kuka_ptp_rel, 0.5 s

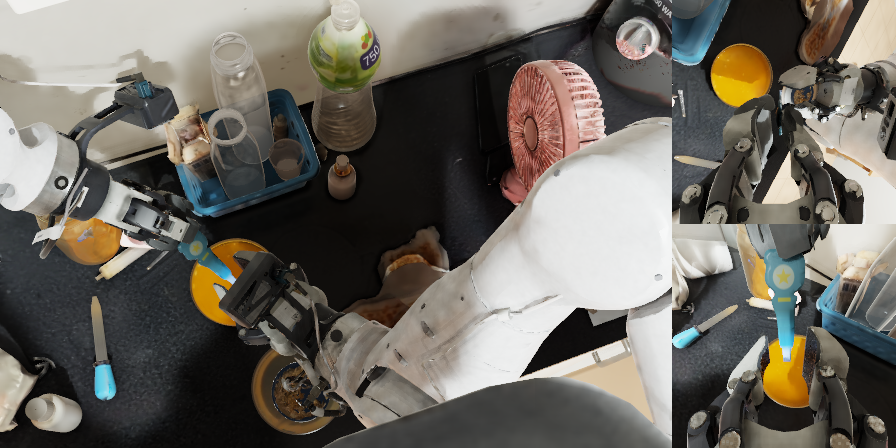R joints 32 -93 -61 -120 70 26 -68, 421 54 111, 79 56 -26, 58 -81 0, 32. L joints -29 -67 42 -62 -65 -35 -71, 468 82 172, -26 -57 -78, -66 -48 57, 6. Camera 178 15 896, 31 -11 -94, -34 -94 0

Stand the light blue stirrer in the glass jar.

R: PTP_REL {A1 2.66, A2 2.67, A3 1.23, A4 -6.60, A5 2.82, A6 0.73, A7 -0.79}
R: GRIP(32.9)
L: PTP_REL {A1 -3.51, A2 0.78, A3 0.33, A4 -0.89, A5 2.39, A6 0.57, A7 0.36}
L: GRIP(0.0)
